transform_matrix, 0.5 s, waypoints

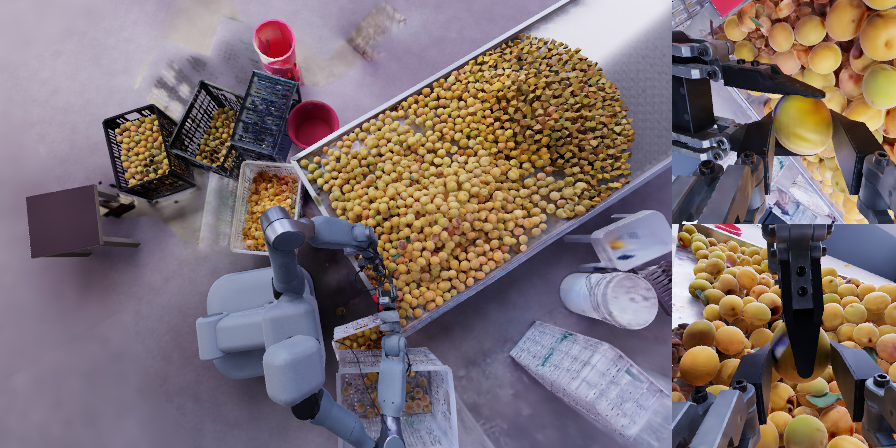R 406 169 153, 11 97 -22, 89 0 45, 36. L 407 169 152, 37 -60 -71, 23 80 -56, 33. Camera 197 291 1417, 3 11 -99, 98 -18 1
right matrix: -0.436 0.893 0.108 0.406 0.247 0.003 0.969 0.169 0.865 0.449 -0.222 0.153; gripper: 0.036
left matrix: -0.902 0.229 0.367 0.407 -0.043 0.796 -0.604 0.169 -0.430 -0.560 -0.708 0.152; gripper: 0.033

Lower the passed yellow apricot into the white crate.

right matrix: -0.436 0.894 0.108 0.406 0.248 0.004 0.969 0.169 0.865 0.449 -0.223 0.152; gripper: 0.031
left matrix: -0.902 0.229 0.367 0.405 -0.044 0.796 -0.604 0.168 -0.430 -0.561 -0.708 0.151; gripper: 0.059
